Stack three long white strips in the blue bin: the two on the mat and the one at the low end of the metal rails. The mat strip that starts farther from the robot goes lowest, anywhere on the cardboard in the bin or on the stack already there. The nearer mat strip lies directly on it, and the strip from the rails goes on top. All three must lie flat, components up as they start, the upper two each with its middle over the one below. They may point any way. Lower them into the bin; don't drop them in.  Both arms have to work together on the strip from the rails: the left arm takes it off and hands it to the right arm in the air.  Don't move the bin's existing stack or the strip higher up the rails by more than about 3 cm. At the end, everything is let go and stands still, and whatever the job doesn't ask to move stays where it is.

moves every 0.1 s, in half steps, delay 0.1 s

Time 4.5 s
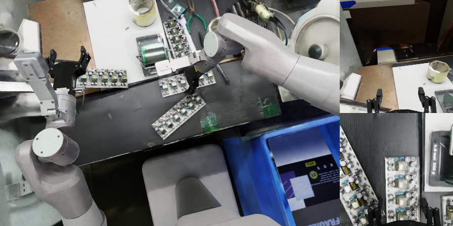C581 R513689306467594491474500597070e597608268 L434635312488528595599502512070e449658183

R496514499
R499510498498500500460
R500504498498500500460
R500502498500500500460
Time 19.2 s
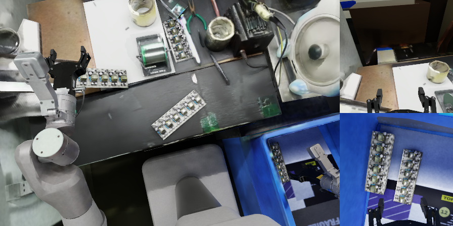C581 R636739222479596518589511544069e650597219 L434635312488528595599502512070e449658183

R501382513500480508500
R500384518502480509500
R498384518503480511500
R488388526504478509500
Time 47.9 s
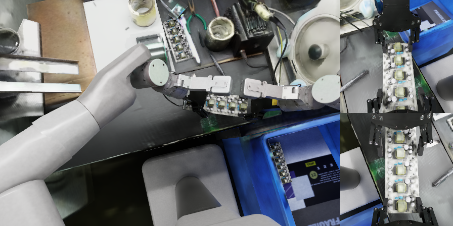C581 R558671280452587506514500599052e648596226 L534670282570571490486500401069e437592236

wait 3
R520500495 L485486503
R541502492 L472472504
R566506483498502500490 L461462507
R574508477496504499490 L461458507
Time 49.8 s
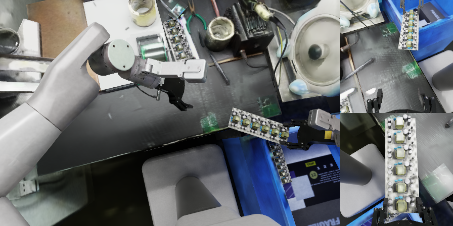C581 R594678257441580510530511595052e649559209 L517653285569572490486500401069e427584230

R557520450492512506490
R557520450493512504490
R558522448493512504490
R553522451493512504490
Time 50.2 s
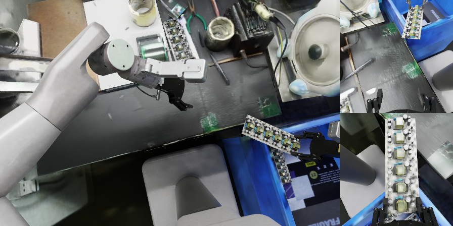C581 R605682248438577512537516592052e648558209 L517653285569572491486500401069e427584230

R553522451493512504490
R554522449495512505490
R552524449493512502490
R552526449494514501490
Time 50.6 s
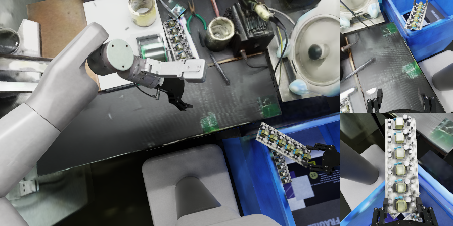C581 R615686239436575515544520587052e649559211 L517652285569572491486501401069e427583230

R554526449496516499490 Le504488501
R552524449496516499490 Le504488501
R551524451496516499490
R554526449497516497490
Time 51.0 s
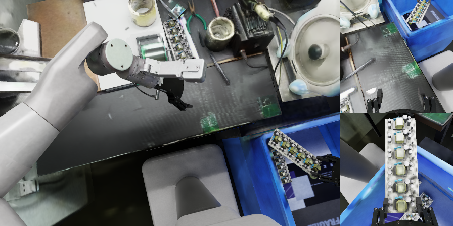C581 R625690230438575521554522581052e650563212 L516652285569571491486501401069e427582230

R551526451497516497490
R547530450495516497490
R548536448495518497490
R545534449497516497490
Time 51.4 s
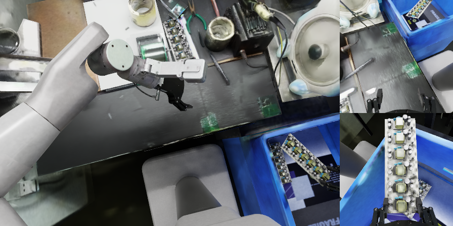C581 R637696221443577529566521572052e651572215 L516652285569572490486500401069e427582230

R534546453497516497490
R524558459495518495490
R514558460495516495490
R506562466497514495490
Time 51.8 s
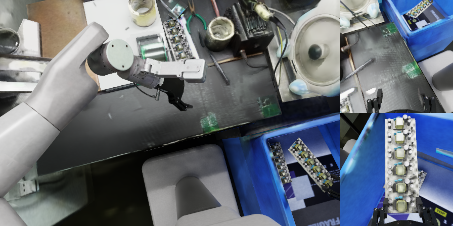C581 R643705215450579535575519564052e652582216 L517652285569572491486500401069e427582230

R499570471497514495490
R492568473497512495490
R492566475495512495490
R493570478496514493490
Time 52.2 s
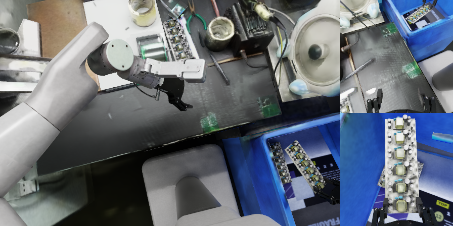C581 R643720211459582540583515554052e651597217 L517652285569571491486500401069e427582230

R491568479498512493490
R488568481497512495490
R492572482497514495490e486558472
R492568482498512493490e488552466 Le504490501
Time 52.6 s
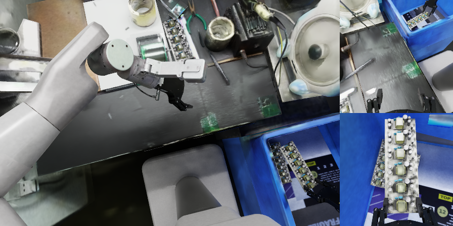C581 R642733210466584543588512546052e649608215 L517652285569571491486500401069e427582230

R495566478498512493490 Le504488501
R496570481498512493490
R493570486499510496490
R493570488499510496490
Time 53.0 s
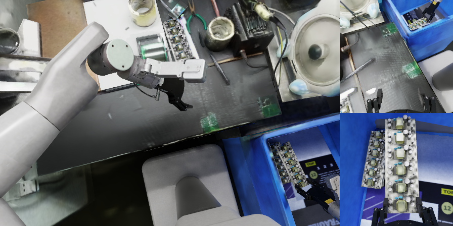C581 R642747208475585546593507537052e645619209 L517652285569572491486501401069e427581230

R497570489499510494490
R494564490499510496490e468550453
R494540490500506498490e481528460
R503530488501506496490
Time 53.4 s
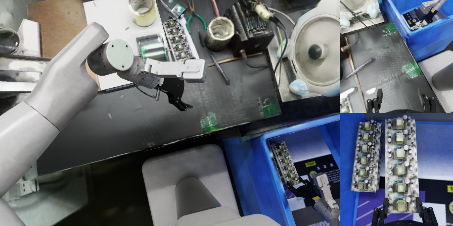C581 R641760208482586548595504530052e638631202 L517652285569572491486500401069e427581230

R503534488499504496490
R498534493499504498490
R497526495
R499520496499502498490
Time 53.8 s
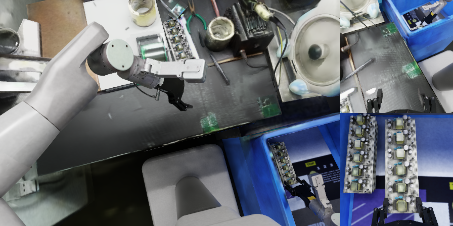C581 R642766207485586549596502527052e634635198 L517652285569572491486500401069e428581230

R501516494500504498490
R501516496
R499516494
R499514494499502498490
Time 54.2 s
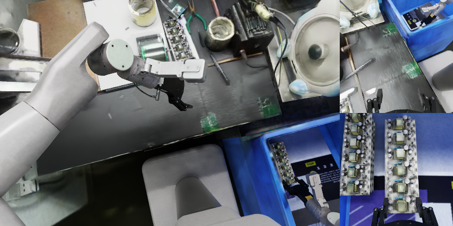C581 R642769207487586549597501525052e630639195 L517652285569571491486500401069e428581230

R501512494
R501508496
R501502496
R501500494
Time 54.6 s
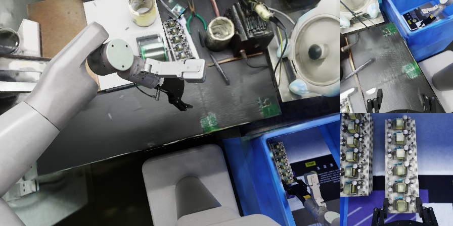C581 R641771207488586549597500524052e628641194 L517652285569571491486500401069e428581230

R501500494
R501500494
R501500494
hold
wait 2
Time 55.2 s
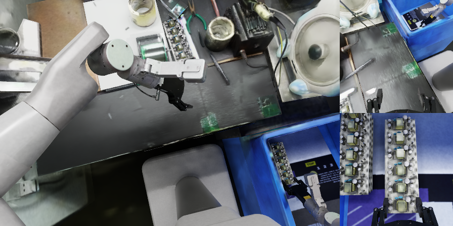C581 R642771207488586549597500524052e628641194 L517652285569571491486500401069e428581230

hold
R500504500
R498508500
R500508502
R500506500
R502506500
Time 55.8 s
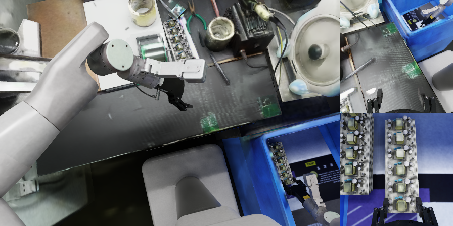C581 R641772206488586549597500524052e626642193 L517652285569571491486500401069e428581230

R500506500
R500506500
R500506500
R500500500
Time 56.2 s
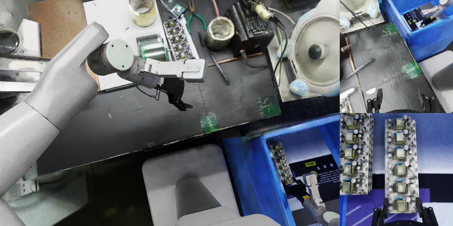C581 R642773206487586549597500525052e624644192 L517652285569571491486500401069e428581230

R500500500500500500490
R500498500
hold
hold
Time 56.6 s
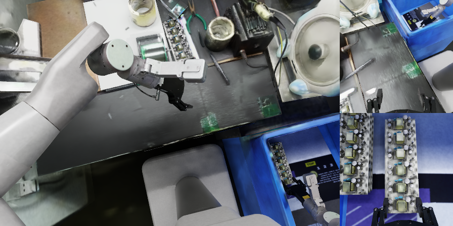C581 R641773206487586549597500525052e623644191 L517652285569571491486500401069e428581230

R500500502500500500519
R500500502500500500519
R500500502500500500516
R500500502500500500505
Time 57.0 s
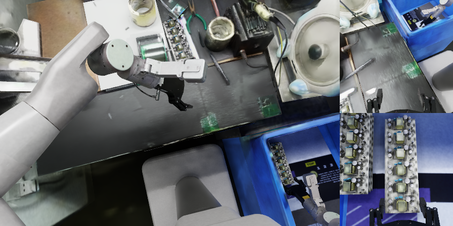C581 R641773206487586549597500525067e624644191 L517652285569571491486500401069e428581230

hold
hold
hold
R500478500
R500458500
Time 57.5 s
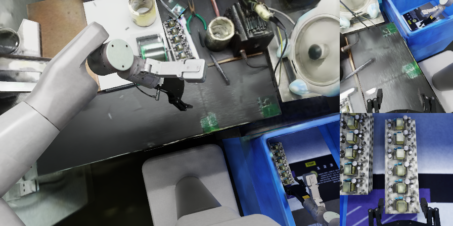C581 R641772206487586549597500525069e625642193 L517652285569571491486500401069e428581230

R504430501
R505416503
R506402501
R505396503
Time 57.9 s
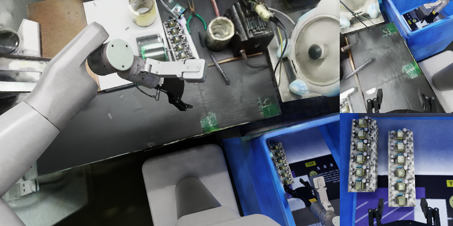C581 R641758206487586549597500525069e639629201 L517652285569571491486500401069e428581230

R505436503e536438513
R505478503e514474493
R505498495
R502500492
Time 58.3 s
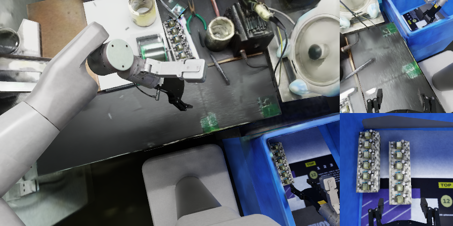C581 R641748207487586549597500525069e646619205 L517652285569571491486500401069e428581230

hold
hold
hold
hold
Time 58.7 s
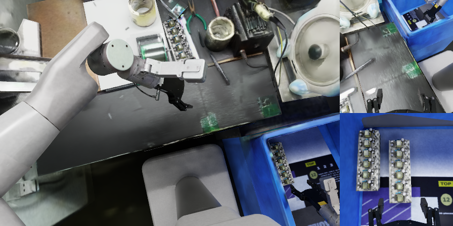C581 R641748206487586549597500525069e646619205 L517652285569571491486500401069e428581230

hold
hold
hold
hold
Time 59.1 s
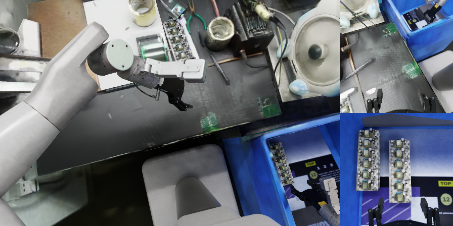C581 R641748206487586549597500525069e646619205 L517652285569571491486500401069e428581230

hold
hold
hold
hold
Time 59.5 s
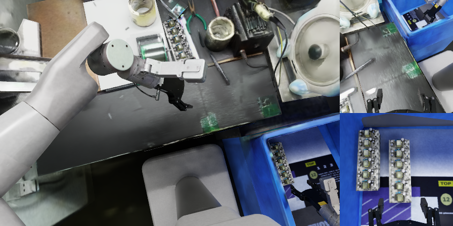C581 R641748206487586549597500525069e646619205 L517652285569571491486500401069e428581230

done
